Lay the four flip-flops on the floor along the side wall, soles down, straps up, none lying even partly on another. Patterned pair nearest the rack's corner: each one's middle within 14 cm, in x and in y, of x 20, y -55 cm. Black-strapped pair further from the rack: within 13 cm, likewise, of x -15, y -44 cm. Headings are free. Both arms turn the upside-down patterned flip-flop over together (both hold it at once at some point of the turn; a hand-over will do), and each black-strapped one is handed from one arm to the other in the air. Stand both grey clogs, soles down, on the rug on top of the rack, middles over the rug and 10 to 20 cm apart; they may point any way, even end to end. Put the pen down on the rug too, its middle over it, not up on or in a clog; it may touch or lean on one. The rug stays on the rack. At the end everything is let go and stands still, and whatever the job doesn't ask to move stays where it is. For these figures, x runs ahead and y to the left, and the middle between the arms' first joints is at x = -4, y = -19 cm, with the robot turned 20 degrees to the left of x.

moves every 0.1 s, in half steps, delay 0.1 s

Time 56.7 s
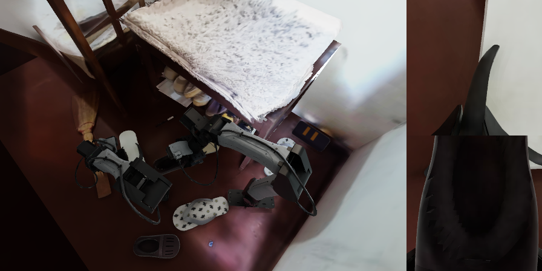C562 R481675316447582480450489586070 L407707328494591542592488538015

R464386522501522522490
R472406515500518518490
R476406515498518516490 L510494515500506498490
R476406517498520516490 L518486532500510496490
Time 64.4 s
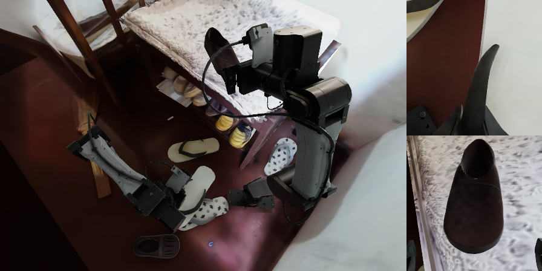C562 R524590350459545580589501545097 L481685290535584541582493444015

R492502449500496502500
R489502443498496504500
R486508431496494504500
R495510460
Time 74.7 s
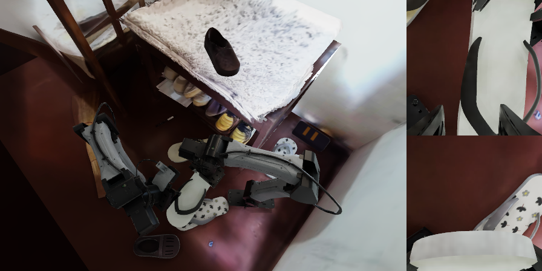C562 R503681300489599497577506436070 L476674288554579528575469442051

L504512570490468485511
L504516568495474493500
L499520563498480500500
L490528555499488506500
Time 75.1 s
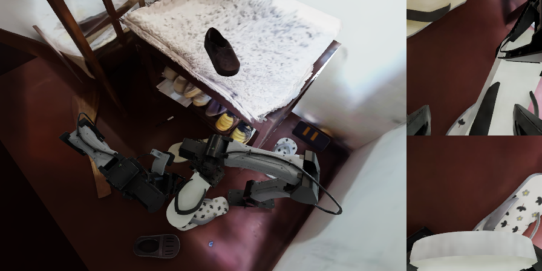C562 R503681300489599497577507436070 L477674298558575532581453464068

R502494498498488500490 L485536546497496512500
R505488493496478500490 L484538538495500513500
R508490485494462501490 L481540530494504515500
R512494479492450501490 L480542522491506513500
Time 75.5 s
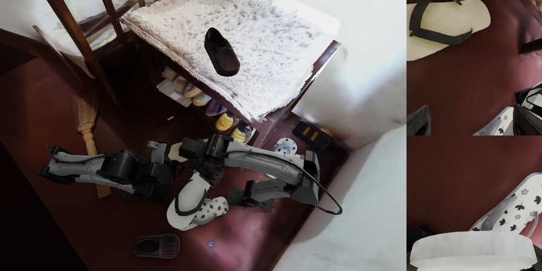C562 R503680299489599495580506440070 L475677310552574542585451482068

R509504473492444499490 L484542518489508511500
R506510469494440499490 L488542516487508510500
R506520467496440496490 L494542515485508510500
R510530463495438493490 L498542514485508510500
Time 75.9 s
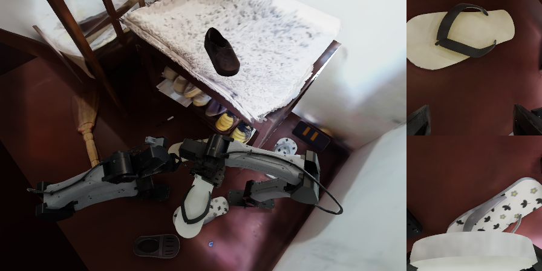C562 R504680296490599491590505457070 L471681317544578544589455492068

R513538460495438489490 L506542515483508512500
R517548458494438485490 L510544519481508512500
R519552457494438483490 L511542523479504512500
R517550460494440485490 L509542523481502510500
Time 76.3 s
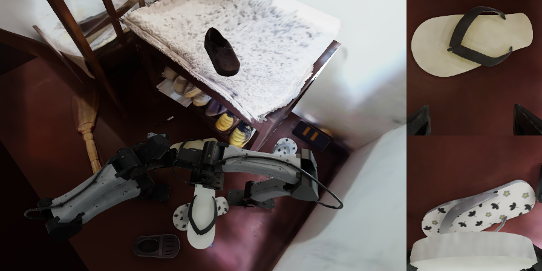C562 R505682290495599487599504489070 L470687323536584541592460500068

R519548459496440484490 L511538523481502510500
R521546459496440484490 L513534523483500508500
R524546461496440484490 L515532524483498508500
R524544463496440484490 L515526528485498508500
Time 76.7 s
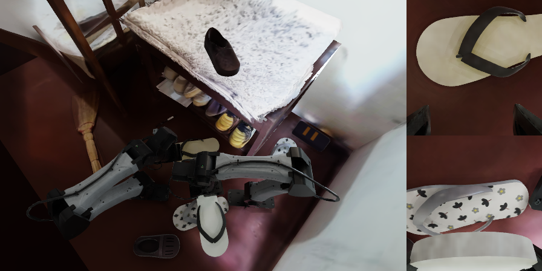C562 R505686284502599485599500514070 L471692328528589535594468506068

R528544463496440484490 L516520530487496506500
R530542464496440484490 L520510536490496503500
R534540464496442484490 L525502539494494501500
R536538466496442484490 L525502541494494501500
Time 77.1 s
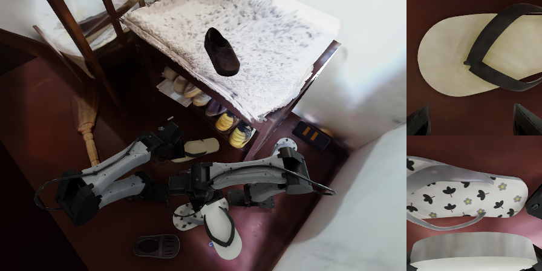C562 R507690277511598486589497545070 L472699332518595526597478513068

R542536465496442482490 L521502542494492503500
R544532465496442482490 L519504544494490503500
R544528467494444481490 L514496535498492500500
R543524473494450483490 L511490525502494496500
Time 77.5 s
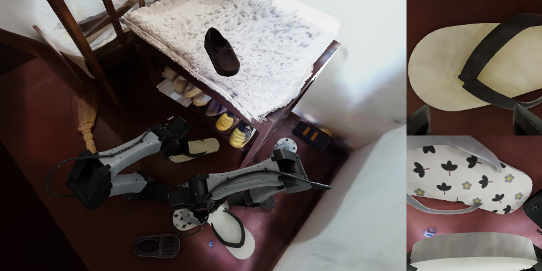C562 R510693271517598488575495566070 L474702336513597521597484516068

R542524479494458483490 L508484519505496493500
R539520487496470484490 L508486517505496493500
R539520491498476482490 L508484517505496493500
R539520491498478482490 L508486517503496494500
